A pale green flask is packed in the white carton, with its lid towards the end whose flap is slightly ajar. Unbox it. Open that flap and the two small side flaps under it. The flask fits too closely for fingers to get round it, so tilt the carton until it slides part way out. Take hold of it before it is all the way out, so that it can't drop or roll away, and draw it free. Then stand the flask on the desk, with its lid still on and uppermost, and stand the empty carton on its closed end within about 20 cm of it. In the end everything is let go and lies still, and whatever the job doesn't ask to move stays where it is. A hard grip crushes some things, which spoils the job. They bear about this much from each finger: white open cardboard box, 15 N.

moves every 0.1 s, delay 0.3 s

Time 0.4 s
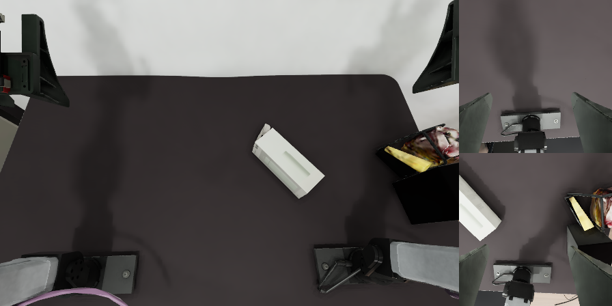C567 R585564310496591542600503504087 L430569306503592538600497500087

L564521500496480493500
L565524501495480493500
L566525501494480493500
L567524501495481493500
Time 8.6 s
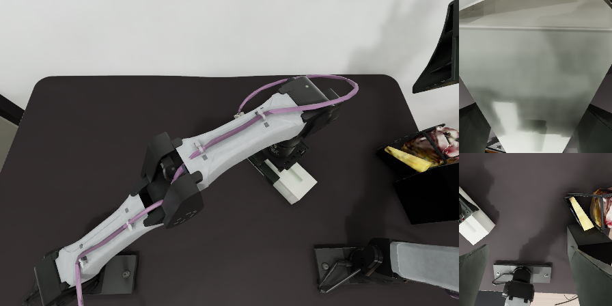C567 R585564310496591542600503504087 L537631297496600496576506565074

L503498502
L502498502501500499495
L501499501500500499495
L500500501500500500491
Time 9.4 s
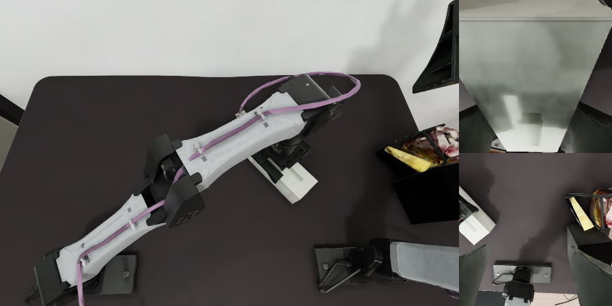C567 R585564310496591542600503504087 L538630298498600497576504565068

L499500500500500500506
hold
hold
hold
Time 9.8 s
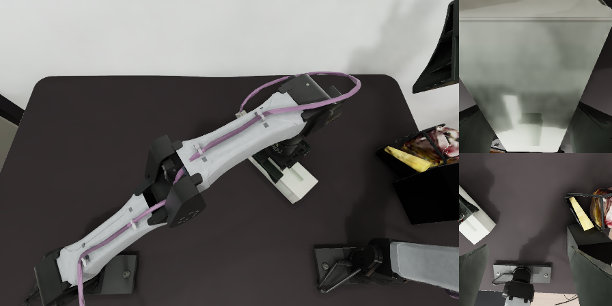C567 R585564310496591542600503504087 L538630298498600497576503565068

hold
hold
hold
hold
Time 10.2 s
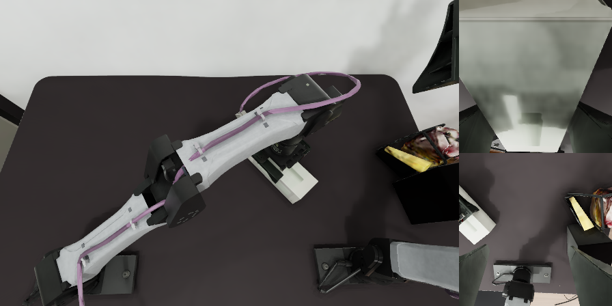C567 R585564310496591542600503504087 L538630298498600497576503565068

hold
L494487505506504500500
L489475511512509500500
L484463516518513500500
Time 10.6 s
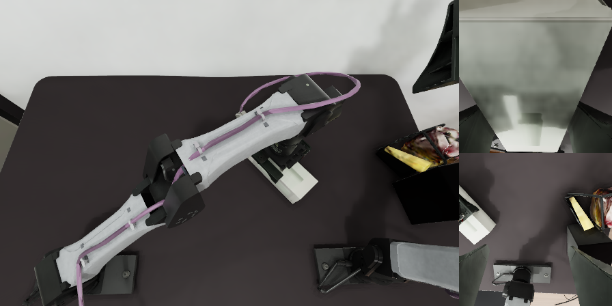C567 R585564310496591542600503504087 L538630298498600497576503565068

L481452523523515500500
L481442527526516499500
L482437528528517497500
L481443529529517497500
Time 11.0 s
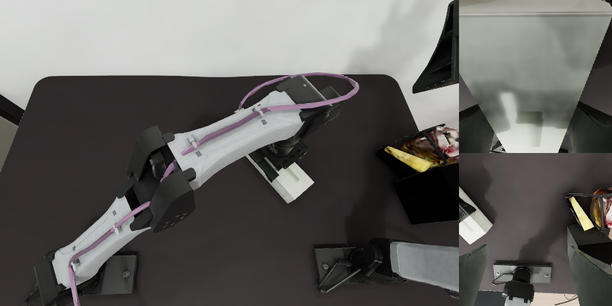C567 R585564310496591542600503504087 L535629299498600503580500560068

L478450529529518499500
L475460530530518501500
L472466532531518501500
L469469534532518502500
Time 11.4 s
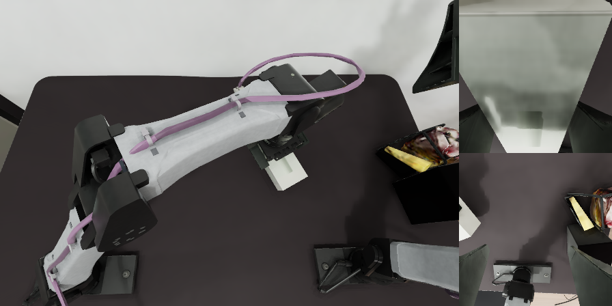C567 R585564310496591542600503504087 L531617304505596526589484543068

L467469534533518503500
L467469534533518504500
L468470532533518504500
L469471531533518505500
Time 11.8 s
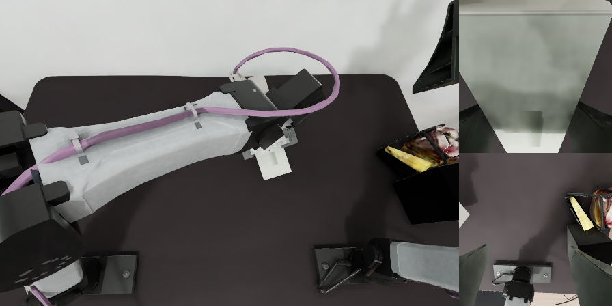C567 R585564310496591542600503504087 L526614311517585550594470518068

L469472530532518505500
L470472529532518505500
L473473528531519505500
L477473525530520504500
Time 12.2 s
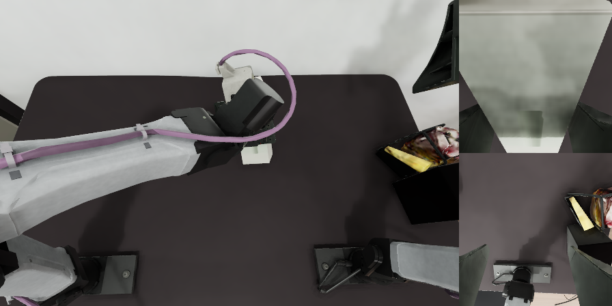C567 R585564310496591542600503504087 L518611319531565570594466490068

L480474524530521504500
L482474523530522503500
L485474521531523503500
L488478520530523503500
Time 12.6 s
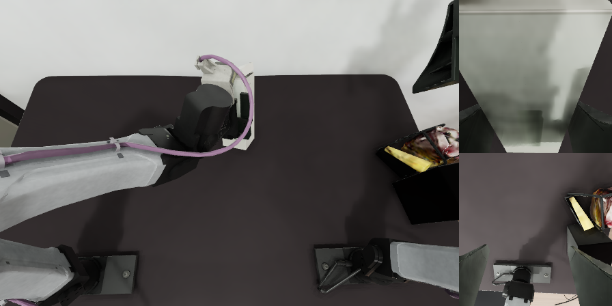C567 R585564310496591542600503504087 L509610327543541580590474465068

L490487518528523504500
L495502512520519505500
L499509507515516505500
L505510502510512503500
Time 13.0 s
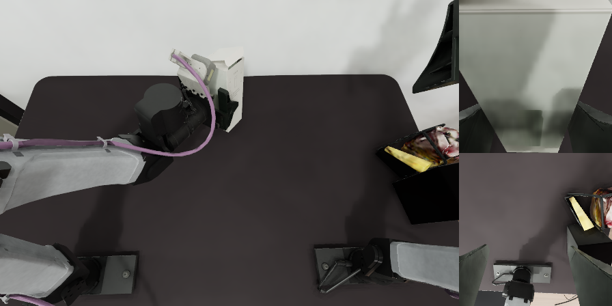C567 R585564310496591542600503504087 L500603335558514580581488443068

L506511501506508501500
L505513502504505500500
L503513504504503500500
L502506505503501500500
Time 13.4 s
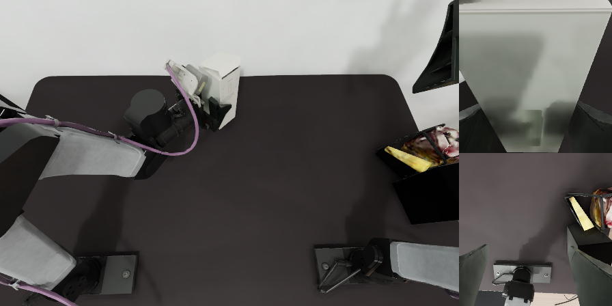C567 R585564310496591542600503504087 L498609337568506573573498432068

L501498506503500499500
L502491507504500498500
L501491507504500499500
L501492507504500499500
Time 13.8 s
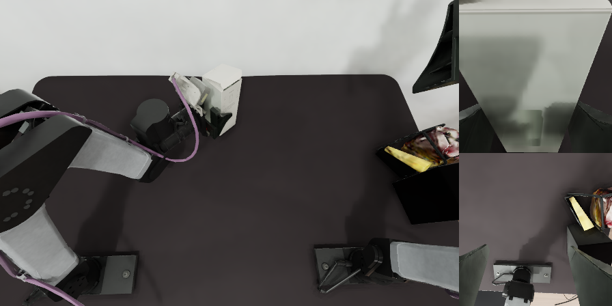C567 R585564310496591542600503504087 L499616335570507571571499430068

L501491507504500499500
L501491507503500499500
L502492506
L503491505503500499500
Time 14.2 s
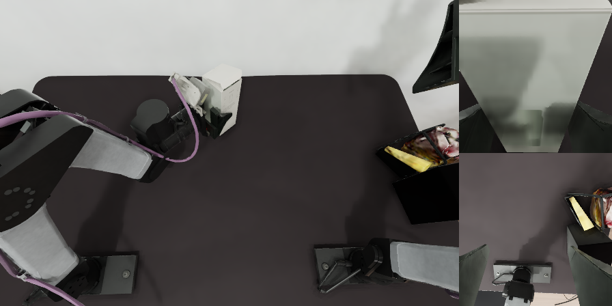C567 R585564310496591542600503504087 L499615336570507571571499430068

L503492504
L502494503
L502497502
L501498501
